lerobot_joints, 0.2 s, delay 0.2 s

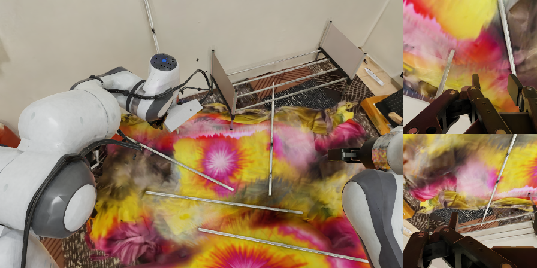R joints -4 -63 -8 -161 -3 127 -8, 349 -365 378, 48 -1 -88, 1 100 0, 88. L joints -8 15 -10 -115 16 134 -74, 596 147 164, 13 11 -99, -70 71 -1, 38. Camera -2 -3 1009, 55 2 -84, 1 -100 -1
{"right_j1.pos": -4.0, "right_j2.pos": -62.7, "right_j3.pos": -7.6, "right_j4.pos": -160.8, "right_j5.pos": -3.3, "right_j6.pos": 126.5, "right_j7.pos": -8.1, "right_grip.pos": 100, "left_j1.pos": -8.3, "left_j2.pos": 15.4, "left_j3.pos": -9.7, "left_j4.pos": -115.3, "left_j5.pos": 16.0, "left_j6.pos": 134.4, "left_j7.pos": -73.8, "left_grip.pos": 43}

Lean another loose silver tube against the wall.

{"right_j1.pos": -4.0, "right_j2.pos": -62.7, "right_j3.pos": -7.6, "right_j4.pos": -160.8, "right_j5.pos": -3.3, "right_j6.pos": 126.5, "right_j7.pos": -8.1, "right_grip.pos": 100, "left_j1.pos": -0.3, "left_j2.pos": 20.1, "left_j3.pos": -12.8, "left_j4.pos": -114.8, "left_j5.pos": -5.6, "left_j6.pos": 130.1, "left_j7.pos": -63.3, "left_grip.pos": 44}
